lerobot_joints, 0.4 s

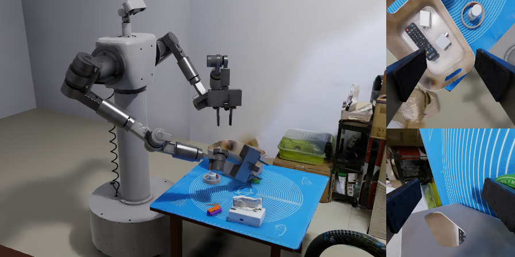R joints 146 -102 -143 -20 92 25 28, 662 100 60, 52 68 -52, -33 -41 -85, 71. L joints -127 -98 138 -111 -33 131 -12, 444 161 267, 4 -12 -99, -85 -52 3, 56. Camera 941 -1679 931, -32 88 -34, 94 34 0
{"right_j1.pos": 146.1, "right_j2.pos": -102.4, "right_j3.pos": -142.6, "right_j4.pos": -19.7, "right_j5.pos": 91.6, "right_j6.pos": 25.1, "right_j7.pos": 27.7, "right_grip.pos": 76, "left_j1.pos": -127.0, "left_j2.pos": -98.1, "left_j3.pos": 137.6, "left_j4.pos": -111.3, "left_j5.pos": -33.5, "left_j6.pos": 130.7, "left_j7.pos": -11.9, "left_grip.pos": 59}

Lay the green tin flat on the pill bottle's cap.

{"right_j1.pos": 146.4, "right_j2.pos": -103.1, "right_j3.pos": -142.5, "right_j4.pos": -17.9, "right_j5.pos": 93.4, "right_j6.pos": 25.2, "right_j7.pos": 25.4, "right_grip.pos": 76, "left_j1.pos": -126.9, "left_j2.pos": -98.2, "left_j3.pos": 137.7, "left_j4.pos": -111.2, "left_j5.pos": -33.4, "left_j6.pos": 130.6, "left_j7.pos": -11.9, "left_grip.pos": 59}
